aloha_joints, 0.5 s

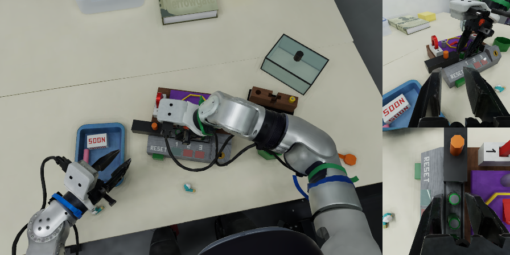R joints -74 -27 51 8 40 69 31, 326 17 60, 16 47 -87, 94 -35 -1, 25. L joints 4 50 10 -22 -43 19 -43, 275 144 127, 61 -75 -25, -78 -63 0, 24. Camera 104 41 686, 34 -8 -94, -23 -97 0
[0.071, 0.881, 0.176, -0.387, -0.743, 0.335, -0.749, 0.30, -1.284, -0.476, 0.899, 0.147, 0.692, 1.199, 0.536, 0.31]

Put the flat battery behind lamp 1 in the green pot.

[0.071, 0.881, 0.176, -0.387, -0.743, 0.335, -0.749, 0.30, -1.280, -0.474, 0.902, 0.146, 0.689, 1.199, 0.533, 0.00]
